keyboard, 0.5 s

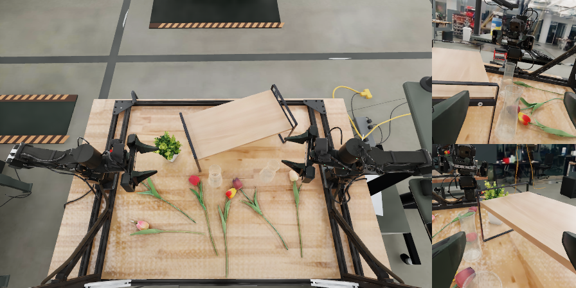R 232 703 295, -97 10 24, 24 1 97, 79. L -201 694 256, 100 0 8, 8 -16 -98, 80. Camera 917, 0 91 41, 100 0 0

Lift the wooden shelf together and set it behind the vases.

R> d22 r14 w74 k21 e13 l15 x14 L> d25 r23 w37 k28 q23 j16 x15
